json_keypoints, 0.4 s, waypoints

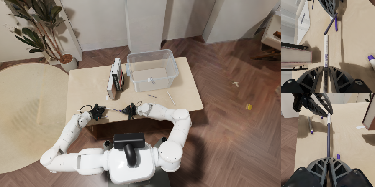R 433 88 33, 20 84 -50, 97 -22 1, 4. L 460 233 63, 58 -57 -58, -62 15 -77, 9. Camera -114 -45 1360, 47 -2 -88, -6 -100 0
{"right": {"points": [409.2, -12.7, 93.6, 421.0, 91.1, 33.4, 444.3, 85.8, 33.5]}, "left": {"points": [390.7, 301.9, 133.2, 451.1, 235.5, 52.3, 469.3, 231.2, 74.7]}}

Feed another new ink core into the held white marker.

{"right": {"points": [409.0, -9.1, 91.0, 422.6, 94.2, 30.5, 442.1, 89.7, 30.6]}, "left": {"points": [390.8, 302.3, 133.0, 454.0, 235.1, 55.7, 466.5, 232.1, 71.1]}}
